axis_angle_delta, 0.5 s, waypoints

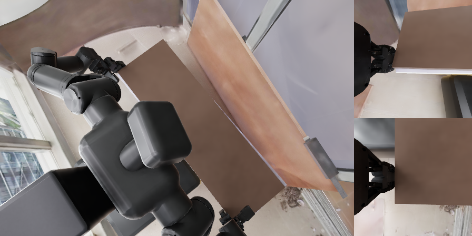R 103 -466 -1, 7 0 -100, 0 -100 0, 0. L 148 550 0, 44 1 -90, -90 0 -44, 0. Camera 92 -62 1325, 10 13 -99, 79 -61 0

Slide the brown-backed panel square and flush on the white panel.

right position: 0.8 -0.3 0.0; rotation: -0.02 -0.24 0.97 0.5
left position: -1.1 -1.1 -0.1; rotation: -0.50 0.33 0.80 0.9
